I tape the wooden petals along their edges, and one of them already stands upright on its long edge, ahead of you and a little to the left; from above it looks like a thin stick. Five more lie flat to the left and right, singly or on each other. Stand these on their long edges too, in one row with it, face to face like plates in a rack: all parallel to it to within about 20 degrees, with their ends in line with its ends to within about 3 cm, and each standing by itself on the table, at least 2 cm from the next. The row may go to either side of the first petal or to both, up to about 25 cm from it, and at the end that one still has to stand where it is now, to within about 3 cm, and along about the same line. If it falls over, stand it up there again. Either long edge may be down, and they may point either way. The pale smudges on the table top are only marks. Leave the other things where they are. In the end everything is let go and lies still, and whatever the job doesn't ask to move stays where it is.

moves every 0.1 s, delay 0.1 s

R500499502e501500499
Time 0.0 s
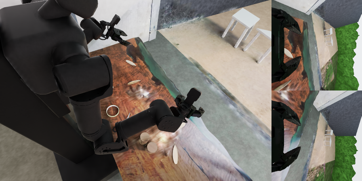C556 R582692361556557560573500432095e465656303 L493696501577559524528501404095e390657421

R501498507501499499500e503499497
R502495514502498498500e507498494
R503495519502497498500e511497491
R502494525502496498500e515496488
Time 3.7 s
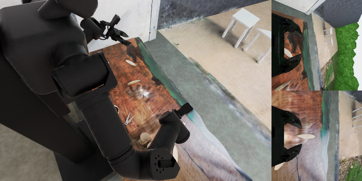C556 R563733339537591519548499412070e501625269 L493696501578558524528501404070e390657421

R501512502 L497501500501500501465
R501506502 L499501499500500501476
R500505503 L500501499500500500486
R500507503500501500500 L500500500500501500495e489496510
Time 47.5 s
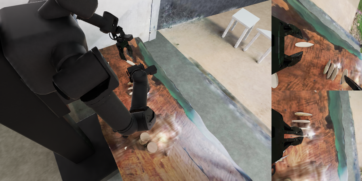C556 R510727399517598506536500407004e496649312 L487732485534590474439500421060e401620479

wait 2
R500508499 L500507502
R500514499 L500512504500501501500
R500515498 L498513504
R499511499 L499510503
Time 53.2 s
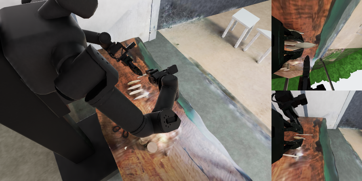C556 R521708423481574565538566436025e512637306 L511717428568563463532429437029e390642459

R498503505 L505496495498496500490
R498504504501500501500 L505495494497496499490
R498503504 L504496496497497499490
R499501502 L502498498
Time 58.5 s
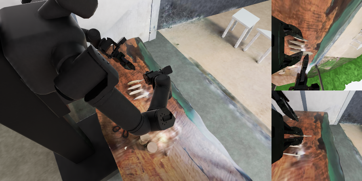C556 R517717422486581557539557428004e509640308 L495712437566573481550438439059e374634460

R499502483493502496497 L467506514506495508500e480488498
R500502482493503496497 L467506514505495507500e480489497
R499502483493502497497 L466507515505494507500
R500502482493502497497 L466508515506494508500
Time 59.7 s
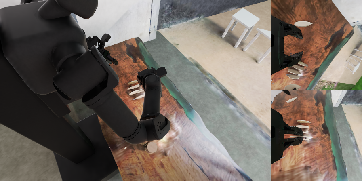C556 R515719401504596529539525411004e505641300 L459720459542589516579473445060e358619461

R498504483493502496497 L468510513505495507500e490496493
R499505482493502496497 L468511513505494508500
R498506483493502497497 L469511515506494508500
R499504490496501498497 L480508508503497504500
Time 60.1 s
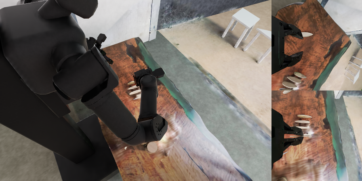C556 R514721394510598519538514408004e503642299 L448723466532591527585485450060e355618459

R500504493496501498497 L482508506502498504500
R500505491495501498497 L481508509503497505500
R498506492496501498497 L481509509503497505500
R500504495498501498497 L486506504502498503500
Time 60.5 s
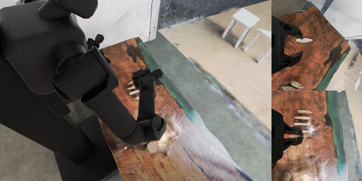C556 R514723390513598512537507407004e503643299 L441726470526591533588492453060e354618458

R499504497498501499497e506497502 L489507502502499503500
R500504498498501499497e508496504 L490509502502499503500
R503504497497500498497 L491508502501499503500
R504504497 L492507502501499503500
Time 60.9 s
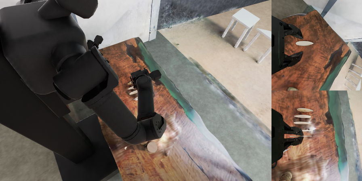C556 R513725389514599509536504407004e504642300 L438728471522591536589496455060e353619457

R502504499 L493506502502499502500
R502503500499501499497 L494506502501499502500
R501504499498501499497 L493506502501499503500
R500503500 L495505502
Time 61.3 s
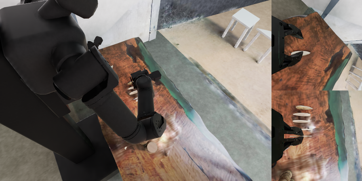C556 R514726388515599507536501407004e504642301 L436730473519591538590499457060e353621455

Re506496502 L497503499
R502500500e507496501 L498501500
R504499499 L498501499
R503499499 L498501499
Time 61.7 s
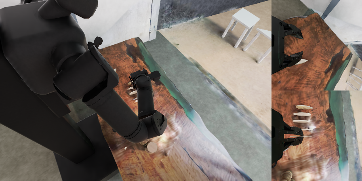C556 R513727388515599506536501407004e505642301 L435731473518591538591500458060e353621455

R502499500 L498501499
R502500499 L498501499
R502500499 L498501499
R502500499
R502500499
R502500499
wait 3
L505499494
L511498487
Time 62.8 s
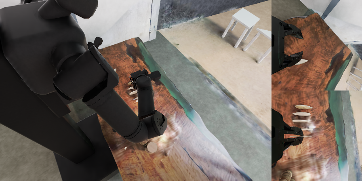C556 R514727388515599506535500406004e505642301 L434731473518591539590501457060e354622455

L520495480
L523493477
L525492476
L524492476
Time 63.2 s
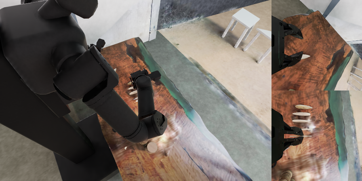C556 R514727388515599506535500406004e505642301 L440730465517591539590502457060e355627451

L517494485499501498500
L515496487
L514497487
L515497485
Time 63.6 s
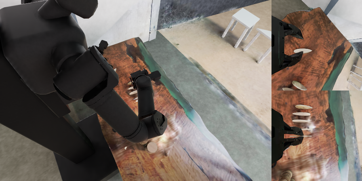C556 R514727388515599506535500406004e505642301 L446728459518591538590501456060e358632448

L511498491
L508502494
L506505495e503508490
L505506495500501500500e503508490
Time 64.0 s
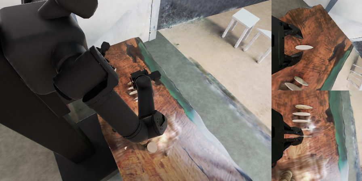C556 R514727388515599506535500406004e505642301 L449729455518591538590500456060e360635446

L505505496
L505505497
L505506496
L505505496
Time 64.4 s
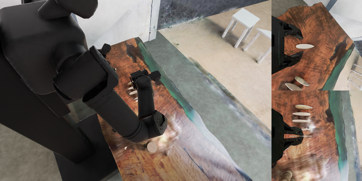C556 R514727388515599506535500406004e505642301 L451731454518591538590501456060e361638443

L504502497
L503500499
hold
hold
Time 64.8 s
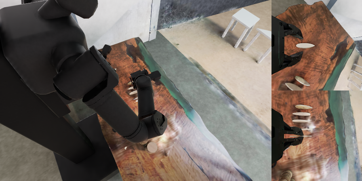C556 R514727388515599506535500406004e505642301 L451732453519591538590500455060e361639442

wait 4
R500508501 L500506500
R500514501 L500511500
R498515501500500499497 L500512500
R497511501 L501509500
R496510501 L500508500500501499500
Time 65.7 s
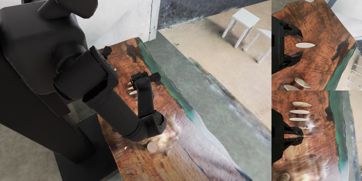C556 R515731388517598506535500406004e504642302 L452736453519591538589500455060e362640441

R497509501 L500508500
R497508501 L498508500
R497507501e503499504 L499506500
R498507501e504498504 L500506500
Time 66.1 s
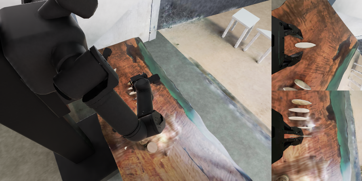C556 R514735388517598506535500406004e504643303 L452739453520591537589499454060e363641440

R500506501 L500506500
R500504500 L500504500500499500462
L500501500500499500462
R499500502 L500500500500500500470
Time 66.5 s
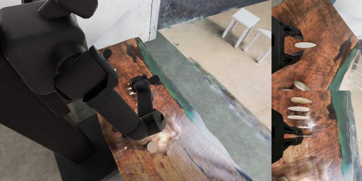C556 R514737388517598506535500406004e505643304 L452741453520591538589499455045e363642440

R499500502 L500501499500500500486
R499500501 L499499499499500500493
L498499499499500500493
L499499500500500500493
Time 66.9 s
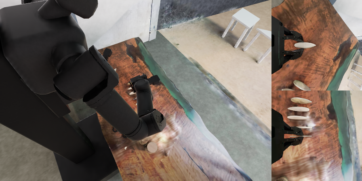C556 R514737388517598506535500406004e505643304 L452740453520591538589499455030e363641440

hold
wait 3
R499500501500500500514 L501491498499501499490
R499500501500500500514 L504482497498503498490
R500500500500500500511 L513480495495505495490
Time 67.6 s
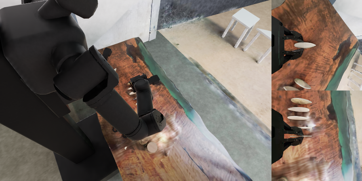C556 R514737388517598506535500406009e504643304 L452738452521591536589498454030e363640441

R500500499500500500505 L522482492493506493490
R500491499 L527485491494507492490
R500483499 L530486491494507491490
R503476503504499502500 L530488491493507492490
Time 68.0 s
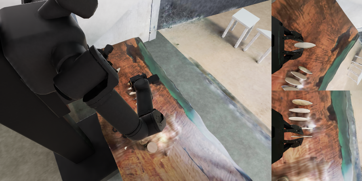C556 R513734388516598506536500407016e505642303 L461731447533591525584484447030e362638445

R505472507508498504500 L531489492493507492490
R510472511511498505509 L532489492494506491490e508504503
R510475515512497505509 L530491492494506492490e509505502
R511477517512497505507 L530492490493507492490
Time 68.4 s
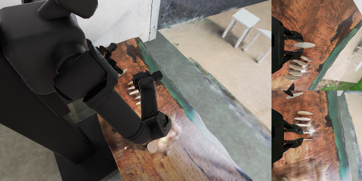C556 R513724393509598520538515409021e508638298 L473727442545588511575469442030e365638448

R511478519512497506500 L532491492493507492490
R512479520512497505500 L531491491493506492490
R513481520512498505500 L531492491494506492490
R511482521512498506500 L530493490494506492490
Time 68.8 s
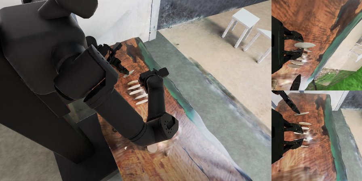C556 R516715402498592538540536416025e512634296 L486724437556583497565454439030e370640450

R512483522511497505500 L532492490493507492490
R512485524511497505500 L531492489493507492490
R510485526512497506500 L532491491493506492490
R507490525511498505500 L528492490493506493490
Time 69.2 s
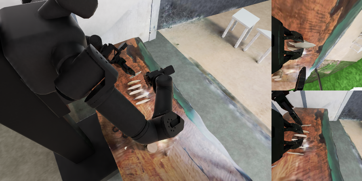C556 R519709412488584553540553426025e515632298 L498720432564575482552441439030e377642452

R507494522509498504500 L524493493495505494490
R504496518507498504500 L519495495496504495490e514506498
R504498511504499502500 L511497497498502497490
R500503507 L510497499498501498490
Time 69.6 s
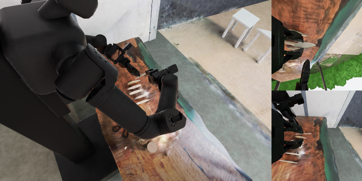C556 R521706420481575563538565434025e516632302 L507718428568568473543432440030e384645452

R498506507502500500500 L510496498498502497490
R498505507 L510496498498502497490
R499506505501500501500 L508498497498502498490
R498505505 L508498497
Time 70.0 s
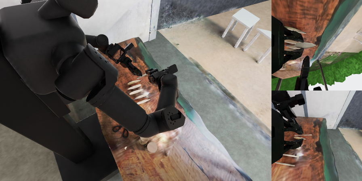C556 R521708423481573565538567436025e516633305 L510717427570564469539429441030e386646452

R498504505501499501500 L507497498499502498490
R498504505 L507497498498502498490
R500504504 L506499499
R499502502 L504499499
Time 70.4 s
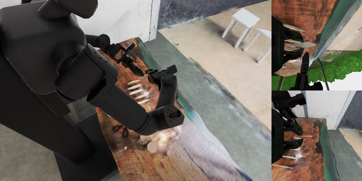C556 R520709425480572566538568437025e515634307 L513716426571562466537427442030e389646452

hold
hold
hold
R499505504
R499508506501500501500
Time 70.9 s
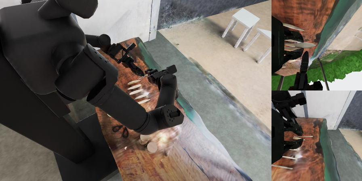C556 R520710426480572566538568437025e515634308 L514716426571562466536427442030e389646452

R498508507
R499507505
R498505505
R499505505500499501494
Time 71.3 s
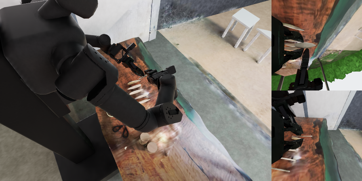C556 R519713428479572566537569438025e515635311 L514716426571562466536427442030e389646452

R500505505500499501494
R499505505500500500495
R498503504
R499501502500500500480
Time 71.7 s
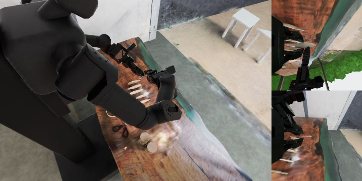C556 R519715430478571566537569438020e515636313 L514716426571562466536427442030e389646452

R500501500500500500480
R500501500500500500488
hold
hold
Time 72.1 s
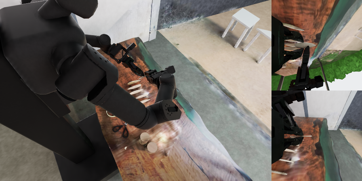C556 R519715430478571566537569438004e515636314 L514716426571562466536427442030e389646452

hold
L500500500500500499514
L500499500500500499514
L496497501500500500512
L492495504500500500505
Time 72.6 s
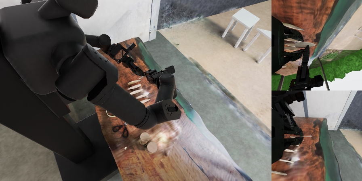C556 R518715430478571566537569438004e514636313 L514715426571561466536426442040e389646452

R500502490496501498497 L489492507
R500503480493502496497 L487491507
R501504470491503495497 L487491507
R501505464489504494497 L486493508
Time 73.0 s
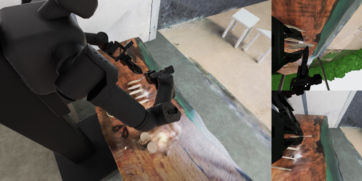C556 R518716425482577562539563433004e514636310 L510712428571561465535426443043e385644454

R500504463488503494497 L486493509
R499503463488503494497 L486493510
R500502464488504494497 L487493510
R499503464488503494497 L487494511
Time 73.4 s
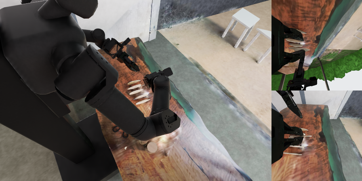C556 R518718411492588547540546421004e513635301 L505708431571561465535426443043e380640457

R499503464488503494497 L487494511
R499503464488503494497 L487494511
R497505463488503495497 L487494510
R498505463488503494497 L487495511
